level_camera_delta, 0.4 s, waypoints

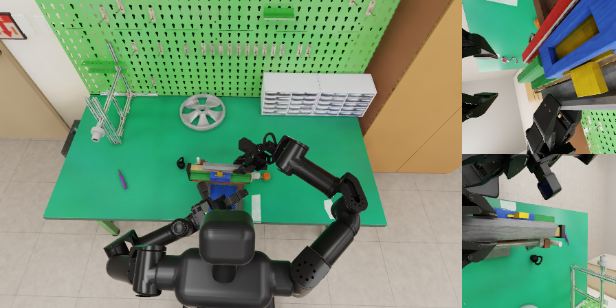R 20 1099 632, -70 71 6, 6 -2 100, 37. L 51 1165 531, 82 17 55, 28 -95 -13, 53. Camera 1428, 0 84 54, 100 0 0

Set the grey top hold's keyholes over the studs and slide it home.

R500504500500500499498 L500500500500500500501
